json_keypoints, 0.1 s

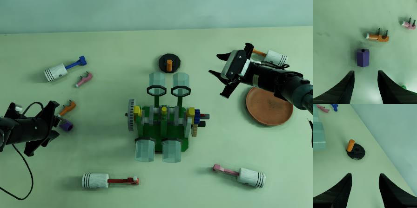R 501 -169 125, 60 63 -49, 80 -47 37, 45. L 336 302 68, 41 -30 -86, 70 -51 50, 39. Camera 18 12 855, 44 0 -90, -2 -100 -1
{"right": {"points": [428.5, -244.7, 184.2, 474.4, -153.6, 113.2, 526.6, -184.2, 137.5]}, "left": {"points": [286.9, 338.2, 171.7, 356.4, 287.2, 83.1, 315.0, 317.6, 53.1]}}

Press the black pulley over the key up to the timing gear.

{"right": {"points": [454.2, -229.7, 164.6, 489.2, -125.8, 99.5, 559.2, -170.7, 122.6]}, "left": {"points": [286.8, 339.1, 167.6, 355.7, 289.4, 77.9, 314.4, 319.2, 48.9]}}
